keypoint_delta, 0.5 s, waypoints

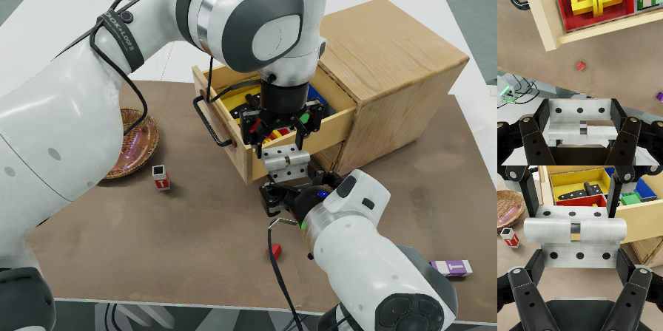R 75 519 341, -23 51 83, 97 1 25, 75. L 56 497 382, 0 99 -13, 97 3 25, 75. Camera 862, 0 82 57, 100 0 0

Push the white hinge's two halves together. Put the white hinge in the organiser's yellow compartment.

R491500499507499501487500496 L501500501491499499511501504
